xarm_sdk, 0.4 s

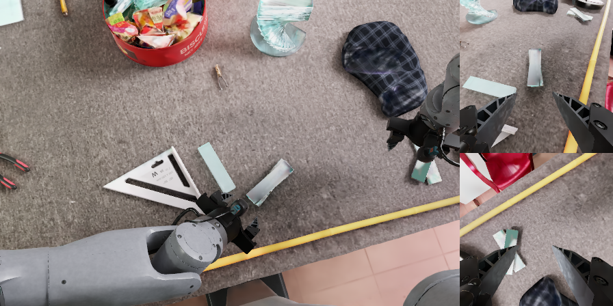R 250 -400 74, -18 12 -98, 56 83 0, 59. L 228 -32 50, 29 -50 -81, -86 -50 0, 64. Camera 148 17 945, 22 -6 -97, -27 -96 0
right.set_servo_cartesian([250.5, -399.9, 73.9, 179.9, -12.7, 146.2])
right.set_gripper_position(605)
left.set_servo_cartesian([228.4, -31.5, 49.6, 179.8, -35.5, -59.7])
left.set_gripper_position(658)

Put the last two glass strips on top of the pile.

right.set_servo_cartesian([242.8, -474.7, 71.7, 180.0, -11.9, 152.3])
right.set_gripper_position(617)
left.set_servo_cartesian([228.7, -31.5, 49.5, 179.9, -35.5, -59.7])
left.set_gripper_position(666)
